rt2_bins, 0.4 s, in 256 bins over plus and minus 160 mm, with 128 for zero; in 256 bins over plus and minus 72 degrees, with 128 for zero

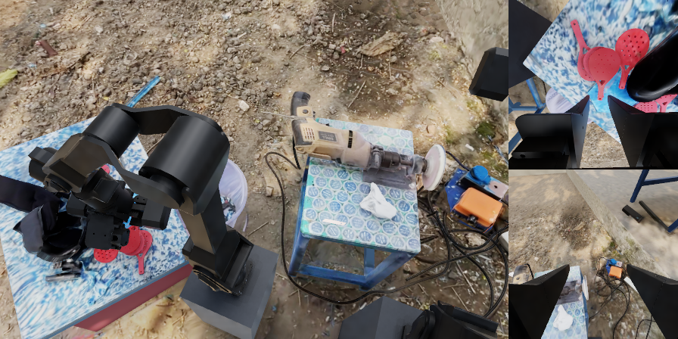R 351 -168 279, 76 0 -65, 1 -100 2, 86. L 35 402 -4, 14 2 -99, -21 98 -1, 28. Camera -131 70 639, 48 19 -86, 38 -93 0

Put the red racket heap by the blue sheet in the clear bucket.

0 128 128 128 128 128 128 0 129 130 120 129 127 135 179
